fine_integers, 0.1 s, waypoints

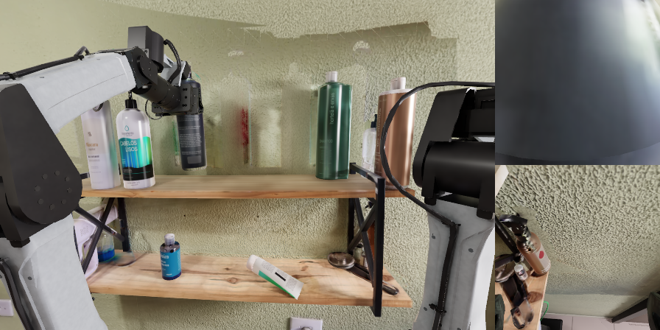R 271 -507 305, 83 -1 -56, -2 -100 -1, 98. L 405 161 501, 95 -23 -21, -23 -97 1, 71. Camera -234 5 444, 99 -1 -16, -1 -100 -2
27078,-50718,30456,27676,-341,14792,9820,40544,16086,50089,23176,-2642,18702,7112

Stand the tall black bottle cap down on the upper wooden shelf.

24134,-45685,33456,26656,-553,16395,9820,39022,14102,50589,21969,-912,16531,5624
